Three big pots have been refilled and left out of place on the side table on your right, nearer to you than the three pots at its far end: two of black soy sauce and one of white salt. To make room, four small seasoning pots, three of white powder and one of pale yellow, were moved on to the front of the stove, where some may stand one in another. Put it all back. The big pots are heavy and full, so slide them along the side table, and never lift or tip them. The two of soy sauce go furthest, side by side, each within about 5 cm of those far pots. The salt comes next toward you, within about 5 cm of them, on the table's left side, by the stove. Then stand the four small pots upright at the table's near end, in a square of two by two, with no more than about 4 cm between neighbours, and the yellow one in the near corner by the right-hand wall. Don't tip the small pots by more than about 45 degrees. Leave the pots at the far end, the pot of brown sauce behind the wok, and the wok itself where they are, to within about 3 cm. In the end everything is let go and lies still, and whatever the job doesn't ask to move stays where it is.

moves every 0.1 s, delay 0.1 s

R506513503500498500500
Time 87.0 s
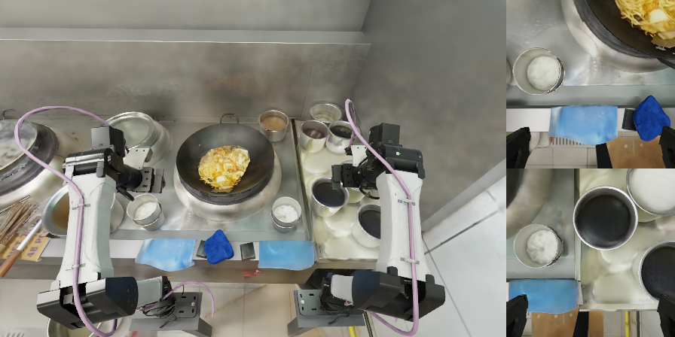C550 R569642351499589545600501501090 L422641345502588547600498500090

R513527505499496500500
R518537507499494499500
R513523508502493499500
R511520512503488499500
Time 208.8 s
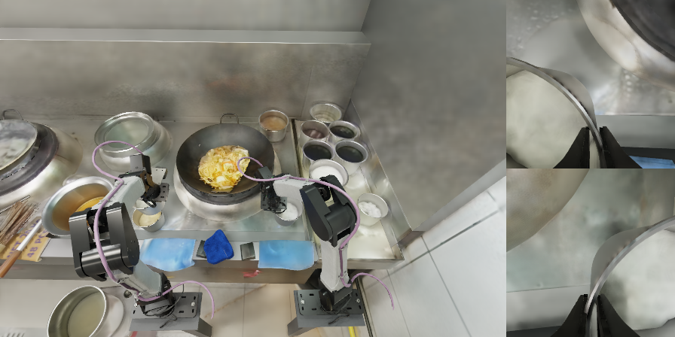C550 R519713369508597524600493495006 L411689366493591542600508500006

R508471497 L527501472496501500494
R511474496 L527501471496501500494
R512475495 L526501471496500500494
R515473494 L530501466496501501494
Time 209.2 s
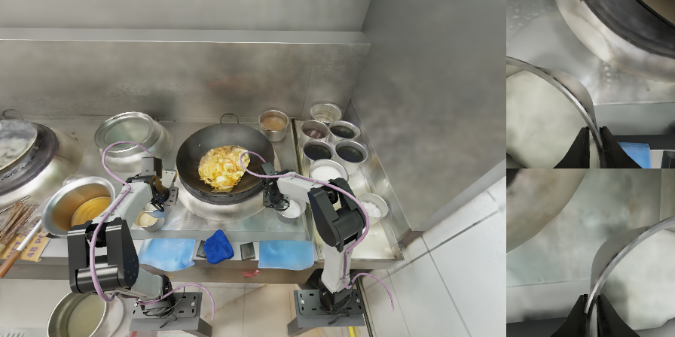C550 R521707369507596525600494494006 L422687361495591542600508495006

R512476495 L525502471496501500494
R513477494499498500496 L524503471496501501494
R515478494 L524504471495501501494
R518478493 L528504466495502502494
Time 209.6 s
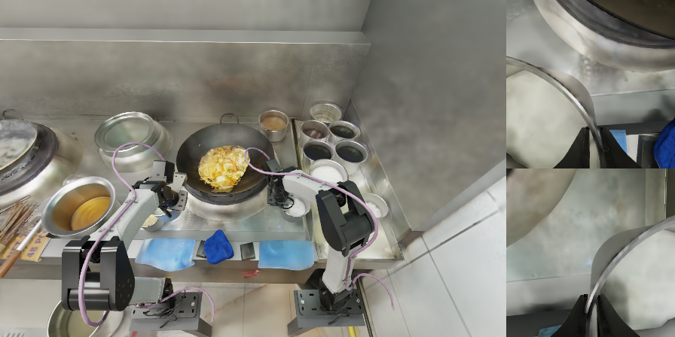C550 R525702368508596525600493494006 L432684355498590543599507490006

R515479494 L522505470495501501494
R515481494 L521505471495500502494
R516485493499497502496 L521505471494500503494
R520487491499498502496 L525505468494501504494
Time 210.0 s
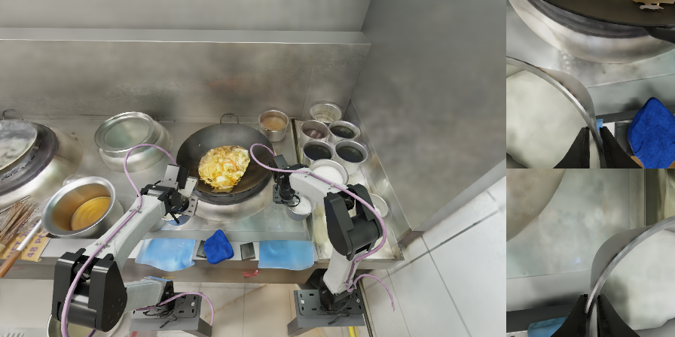C550 R531698368509596525599492494006 L444681349501591542598506484006

R517489491498498502496 L519505472495501503494
R517492488498497502496 L518504474495500503494
R517496487497497502496 L519503476496500504494
R520497487497497502496 L524502474496502505494
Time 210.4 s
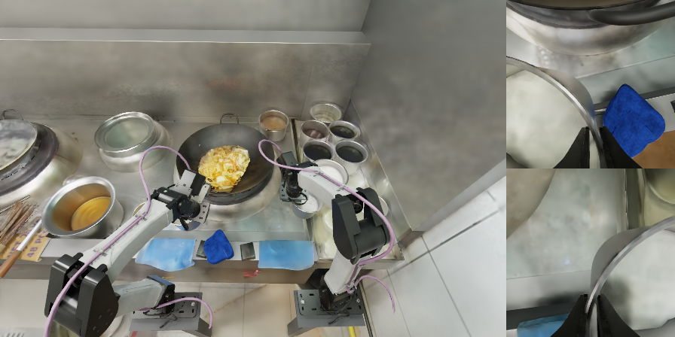C550 R537695368509596526599492493006 L455681343504592540597505477006

R516497488498497502496 L519500479497501504494
R516497489498497502496 L519497484497500504494
R516498490498496502496 L520497486498500505494
R519498490498497502496 L526498485498502506494
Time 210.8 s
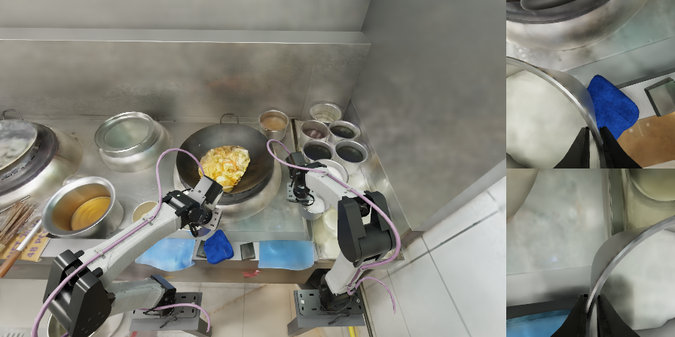C550 R543694367510597524599492493006 L466679337508592538595504470006

R515499491499497502496 L519503487497502506494
R515499491499497502496 L518506488496501506494
R515499491499496503496 L520506490497501507494
R519499493500497503496 L527505489497503508494
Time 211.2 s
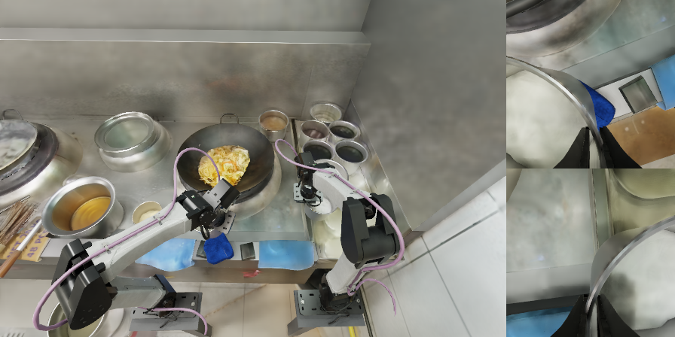C550 R550694366511597523599491493006 L477677333511592537593503464006

R514499493500497503496 L521505491497503507494
R513500495500496503496 L520506494498503507494
R513501496501496503496 L521508496498503507494
R517501496501496503496 L527510496498504508494
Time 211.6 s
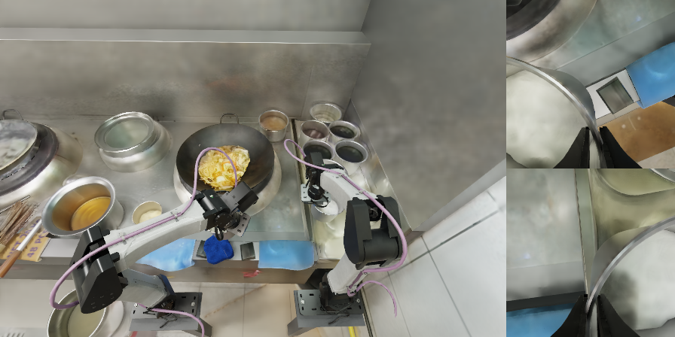C550 R556695365511597521599490493006 L489676331514593535590503457006

R513501496501497503496 L522510496498504507494
R512501498502496503496 L521510500499504507494
R512502500502496503496 L523512503499504507494
R516504500502496503496 L530513505498505507494
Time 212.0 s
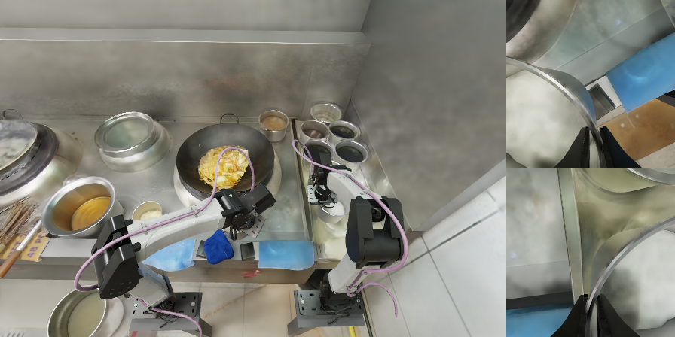C550 R562696364511597520599490493006 L500676331515593534587503451006

R513503500502497503496 L522514502498504507494
R511506501502497503496 L520516508499505506494
R510509502502496503496 L520518512499505506494
R513512503501496504496 L527520517498507507494
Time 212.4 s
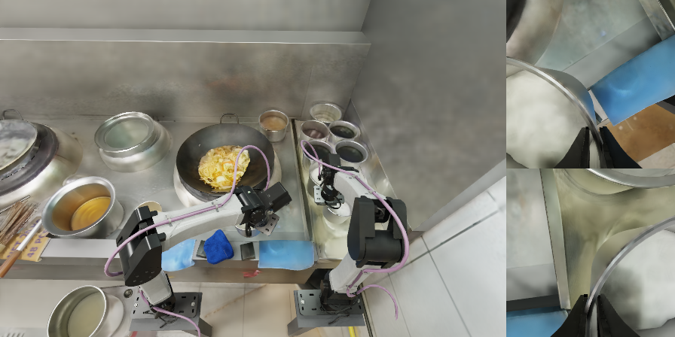C550 R568697365511597520599490493006 L511678334516593533585504447006

R510512503501497503496 L521519514498506506494
R507515504501497503496 L518521517498506506494
R504518506501496503496 L514524520498506506494
R506521507501497504496 L517529525498506506494
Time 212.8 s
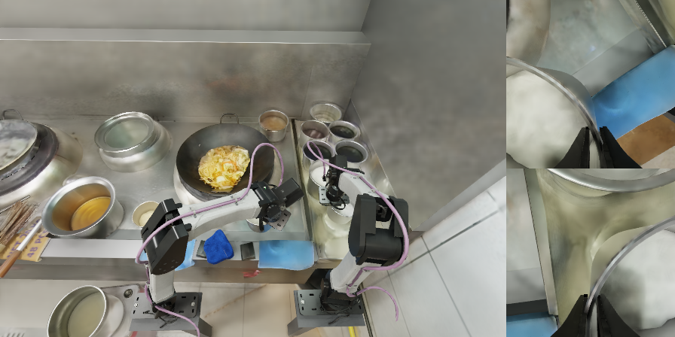C550 R573699365511597521599490493006 L521681339518593532582504443006

R505518506501497504496 L509527521498505506494
R502517505501497503496 L506534519498504506494
R498515506502497503496 L505538516499503505494
R497517507502497503496 L509544518499503505494
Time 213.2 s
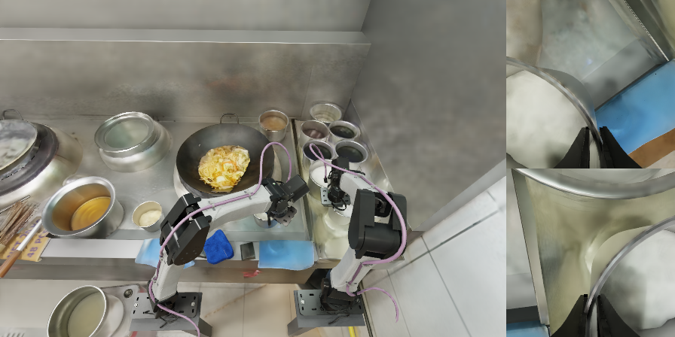C550 R576703367511597520599490494006 L526688346517594531579505440006

R496515506501498504496 L507537515499502504494
R495515505501498504496 L505539512499501504494
R495514505501498504496 L504541510
R495515506502498503496 L505547510
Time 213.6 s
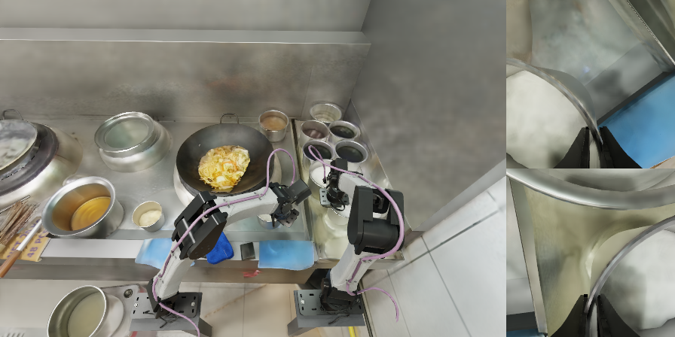C550 R576706368511597520599490494006 L530699349517594530578506438006

R495513505502498503496 L502542508499501503494
R494514504502498503496 L499545504499501504494
R494513503501498504496 L497543501499500504494
R494514503501498504496 L496544500499500504494
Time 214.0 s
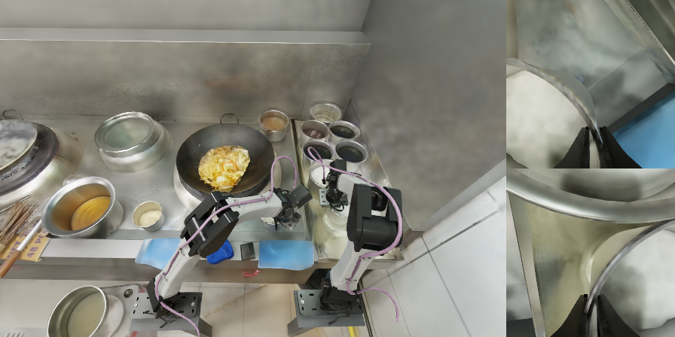C550 R576708369511597521599490494006 L534708352518594530578505438006

R494513503501498504496 L492547497498500505494
R494511503501498503496 L488545495498500506494
R493511503501498503496 L487540495498500506494
R494512503501499503496 L488534496498500506494
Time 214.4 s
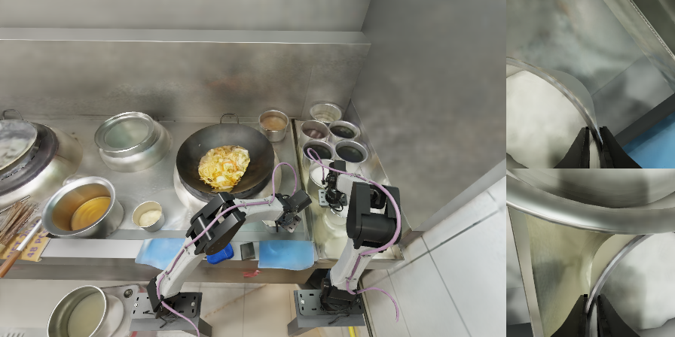C550 R576710370511597520599490494006 L536715353519593531578504438006

R494512502501499503496 L488530496498500505494
R494511502501499503496 L488529495498500505495
R493510502501498503496 L487529495498500506494
R493511502501498503496 L486531494497500506494
